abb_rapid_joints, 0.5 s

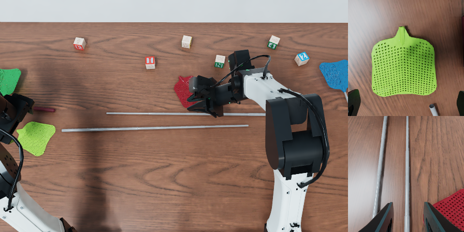R joints 9 126 82 -34 -56 -75, 406 -51 73, 0 84 -55, 100 0 1, 30. L joints 29 115 86 -58 1 -39, 333 445 82, 5 3 -100, 93 -36 3, 90. Camera 3 -16 893, 41 2 -91, 1 -100 -2
T_ROB_R: MoveAbsJ [9.2,125.5,82.3,-34.0,-55.7,-75.3], vmax, fine, tool0;
T_ROB_R: g_MoveTo 29.6;
T_ROB_L: MoveAbsJ [29.2,115.1,85.7,-58.2,0.8,-38.6], vmax, fine, tool0;
T_ROB_L: g_MoveTo 89.6;

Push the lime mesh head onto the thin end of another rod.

T_ROB_R: g_MoveTo 30.1;
T_ROB_L: MoveAbsJ [30.6,117.2,87.0,-57.0,-1.4,-40.5], vmax, fine, tool0;
T_ROB_L: g_MoveTo 90.9;
